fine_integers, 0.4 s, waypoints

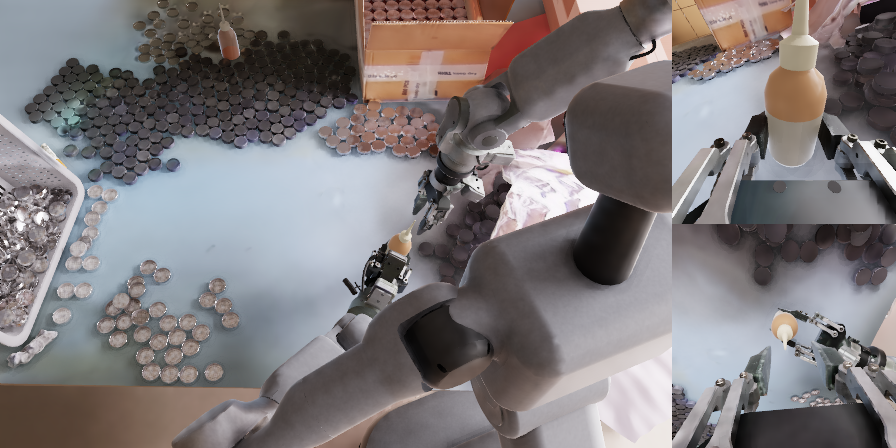R 321 61 187, 2 28 -96, -97 25 5, 47. L 338 86 65, 70 -61 -37, -70 -68 -20, 43. Camera -226 450 1243, 48 -19 -85, -36 -93 0
32133,6068,18665,-17902,23293,3068,4723,33826,8599,6492,21365,-10821,15679,4306

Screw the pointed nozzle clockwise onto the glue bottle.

32871,7754,13041,-17920,23358,2904,4623,33703,8621,6530,21368,-10829,15661,0
